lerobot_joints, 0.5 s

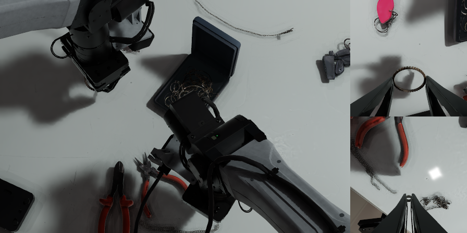R joints 57 93 59 -56 0 -24, 147 -72 57, 0 -1 -100, 99 -15 1, 9. L joints -23 98 64 -58 0 5, 261 189 55, -3 1 -100, -47 -88 0, 55. Camera -40 -82 882, 32 14 -94, 40 -92 0
{"right_j1.pos": 57.2, "right_j2.pos": 93.4, "right_j3.pos": 59.4, "right_j4.pos": -56.4, "right_j5.pos": 0.3, "right_j6.pos": -24.2, "right_grip.pos": 10, "left_j1.pos": -22.9, "left_j2.pos": 97.5, "left_j3.pos": 63.5, "left_j4.pos": -57.7, "left_j5.pos": -0.3, "left_j6.pos": 5.1, "left_grip.pos": 56}

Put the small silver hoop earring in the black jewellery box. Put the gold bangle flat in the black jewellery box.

{"right_j1.pos": 57.1, "right_j2.pos": 93.2, "right_j3.pos": 59.9, "right_j4.pos": -56.6, "right_j5.pos": -0.1, "right_j6.pos": -24.3, "right_grip.pos": 4, "left_j1.pos": -22.7, "left_j2.pos": 97.0, "left_j3.pos": 64.2, "left_j4.pos": -58.0, "left_j5.pos": 0.1, "left_j6.pos": 5.3, "left_grip.pos": 45}
